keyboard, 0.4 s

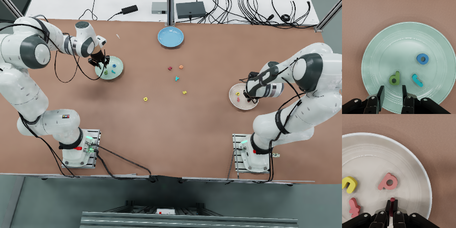R 533 1176 587, 0 100 -4, 98 -1 -19, 8. L -452 1122 802, 0 100 -1, 98 0 20, 33. Camera 1198, 1 93 38, 100 -1 0

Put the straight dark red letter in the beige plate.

R> x8
